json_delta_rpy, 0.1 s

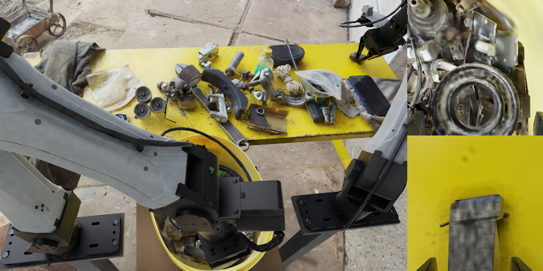R 440 -521 32, 22 10 -97, 26 -97 -4, 43. L -30 -11 37, 6 -28 -96, -98 -18 -1, 65. Camera -174 80 567, 56 -13 -82, -13 -99 6

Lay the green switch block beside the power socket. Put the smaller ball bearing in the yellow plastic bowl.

{"right": {"position": {"x": -6.9, "y": 10.8, "z": 8.9}, "rotation": {"roll": -0.9, "pitch": -0.1, "yaw": 2.8}, "grip": 0.45}, "left": {"position": {"x": 1.5, "y": 0.7, "z": 7.8}, "rotation": {"roll": -0.3, "pitch": 0.0, "yaw": 0.0}, "grip": 0.67}}
